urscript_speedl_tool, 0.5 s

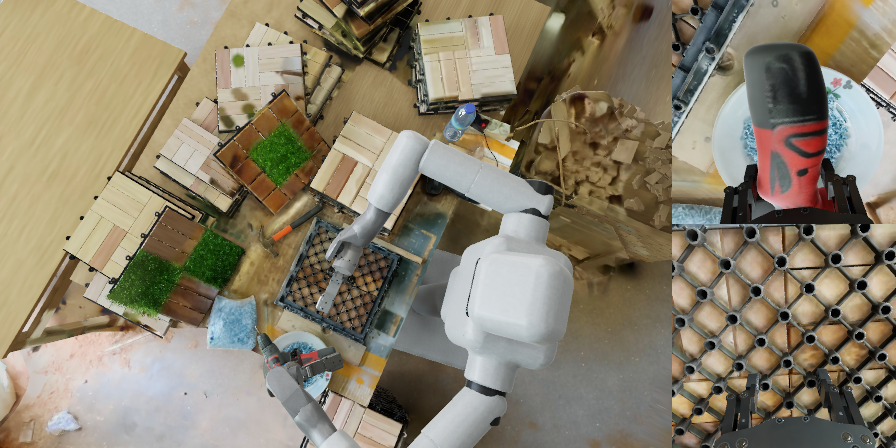R 11 1421 58, -8 98 -18, -91 0 42, 53. L -102 1352 -191, 9 100 2, 26 -1 -97, 56. Camera 1470, 0 99 16, 100 0 0

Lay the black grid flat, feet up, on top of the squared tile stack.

speedl(in_tool([0.020, 0.000, -0.110, 0.00, 0.00, 0.00]), a=5) # right
rq_move(211) # right
speedl(in_tool([0.000, 0.000, 0.000, 0.00, 0.00, 0.00]), a=5) # left
rq_move(202) # left
